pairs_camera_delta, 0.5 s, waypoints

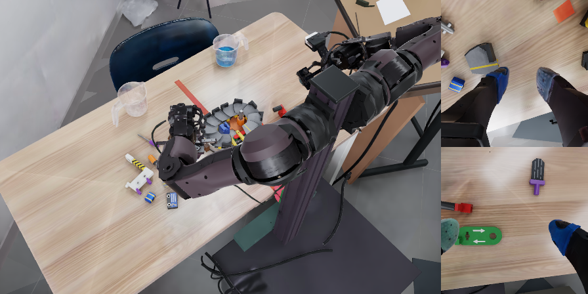R 285 -225 1244, -21 6 98, 83 -52 21, 93. L -93 35 1195, 2 57 82, 100 -6 2, 29. Camera 1105, 0 -53 -85

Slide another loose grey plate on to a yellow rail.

R: position x=+0 y=+0 z=+0 rotation rx=-0.1 ry=+0.1 rz=+0.0 grip=-1 | L: position x=-42 y=+25 z=-3 rotation rx=-2.2 ry=-7.4 rz=-10.3 grip=+1
